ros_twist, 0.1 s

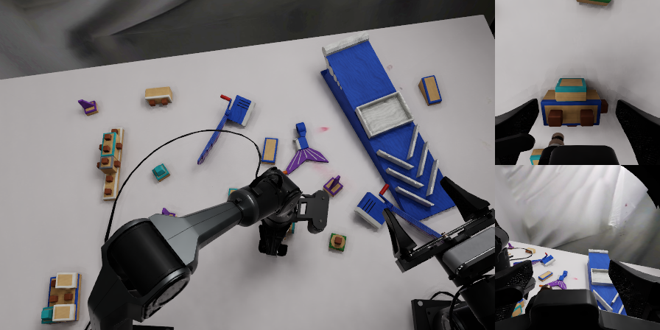R 181 -224 241, 93 36 -1, 36 -93 4, 100. L 226 -4 23, -1 1 -100, -97 26 1, 100. Camera -4 -1 843, 42 6 -91, -8 -99 -10

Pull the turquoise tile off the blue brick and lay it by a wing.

right_twist: {linear: {x: 0.000, y: 0.000, z: 0.000}, angular: {x: 0.00, y: 0.00, z: 0.00}}
right_gripper: {position: 0.100}
left_twist: {linear: {x: 0.000, y: 0.000, z: 0.000}, angular: {x: 0.00, y: 0.00, z: 0.00}}
left_gripper: {position: 0.100}
